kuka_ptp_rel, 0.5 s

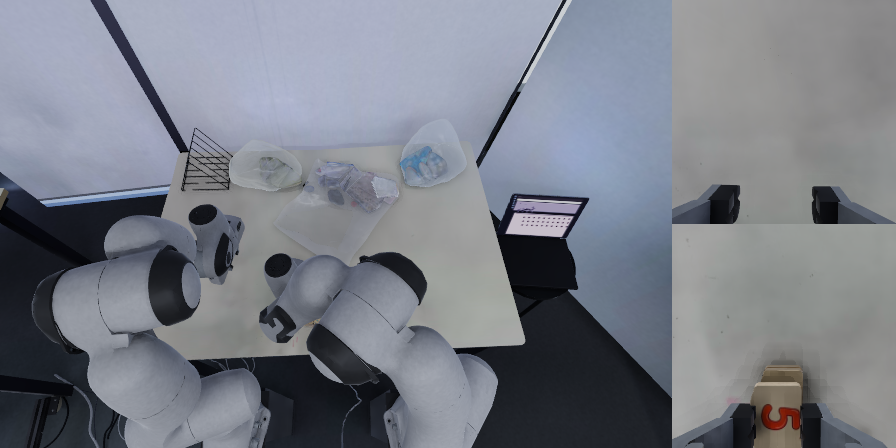R joints 54 28 -4 -136 5 162 11, 321 116 35, -1 -2 -100, 98 -19 -1, 24. L joints 20 12 -11 -149 6 161 -30, 430 308 97, -1 -1 -100, 98 -20 -1, 41. Camera -12 -31 1158, 48 1 -88, 2 -100 -1

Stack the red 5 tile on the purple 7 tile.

R: PTP_REL {A1 -0.36, A2 0.14, A3 0.30, A4 -0.23, A5 0.00, A6 0.72, A7 0.19}
R: GRIP(20.2)
